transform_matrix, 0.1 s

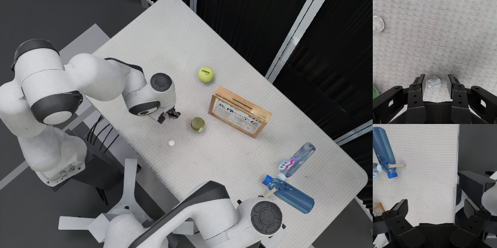R 302 -380 344, 2 2 -100, -100 0 -2, 85. L 406 98 29, 0 -1 -100, -15 99 -1, 34. Camera 175 -276 1430, 18 19 -97, 73 -68 0
right matrix: 0.000 -1.000 0.016 0.302 -1.000 0.000 0.015 -0.380 -0.015 -0.016 -1.000 0.344; gripper: 0.085
left matrix: -0.988 -0.153 0.000 0.406 -0.153 0.988 -0.008 0.098 0.001 -0.008 -1.000 0.029; gripper: 0.034

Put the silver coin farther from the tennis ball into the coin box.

left matrix: -0.987 -0.160 -0.005 0.408 -0.160 0.987 -0.006 0.095 0.005 -0.005 -1.000 0.026
